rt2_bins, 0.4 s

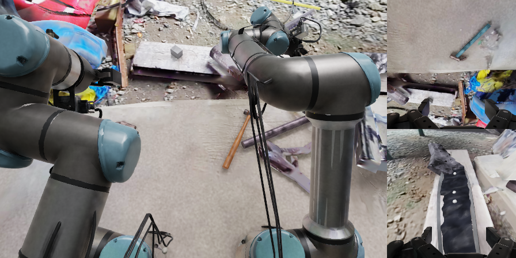R 715 -471 39, -14 -73 -67, -98 18 0, 87. L 375 233 408, 46 0 -89, 0 100 1, 88. Camera -26 13 942, 45 -1 -89, -4 -100 -1

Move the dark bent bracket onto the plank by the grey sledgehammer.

0 128 128 171 137 126 128 0 128 128 128 128 128 128 0
